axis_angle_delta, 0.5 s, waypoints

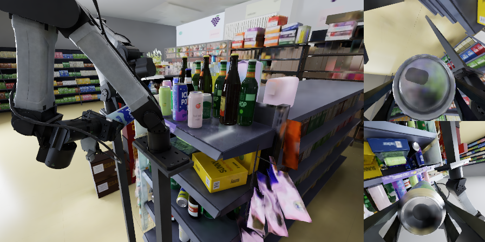R -66 -28 282, 78 58 -23, -53 81 25, 65. L 14 23 292, -30 -30 -90, 51 -85 11, 94. Camera -206 -600 482, 58 74 -34, 79 -61 0

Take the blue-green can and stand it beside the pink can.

right rotation: 0.42 -0.20 0.88 0.1; gripper: 2.4
left position: 0.0 0.0 0.0; rotation: -0.61 -0.79 0.10 0.2; gripper: 2.4
